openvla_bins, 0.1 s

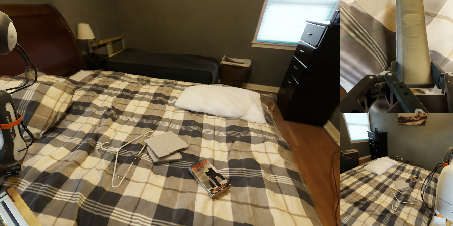R -719 266 760, -28 30 91, 92 -18 35, 51. Camera 695, 3 -84 -55

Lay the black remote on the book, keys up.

128 115 119 128 128 128 31
